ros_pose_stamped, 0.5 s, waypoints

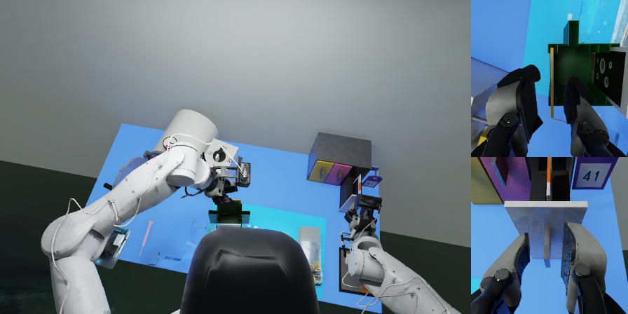R 468 -399 142, 89 -13 -43, -15 -99 0, 27. L 450 32 215, 2 -50 -86, -100 -3 -1, 19. Camera 64 4 1167, 48 2 -87, 5 -100 1
right_pose: {position: {x: 0.4679, y: -0.3994, z: 0.1421}, orientation: {x: 0.842, y: -0.062, z: 0.534, w: 0.039}}
right_gripper: {position: 0.0273}
left_pose: {position: {x: 0.4496, y: 0.0324, z: 0.2153}, orientation: {x: 0.693, y: -0.672, z: 0.190, w: 0.180}}
left_gripper: {position: 0.0194}

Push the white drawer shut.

right_pose: {position: {x: 0.5422, y: -0.4116, z: 0.1227}, orientation: {x: 0.841, y: -0.062, z: 0.536, w: 0.041}}
right_gripper: {position: 0.0277}
left_pose: {position: {x: 0.4493, y: 0.0325, z: 0.2148}, orientation: {x: 0.693, y: -0.672, z: 0.189, w: 0.180}}
left_gripper: {position: 0.0199}
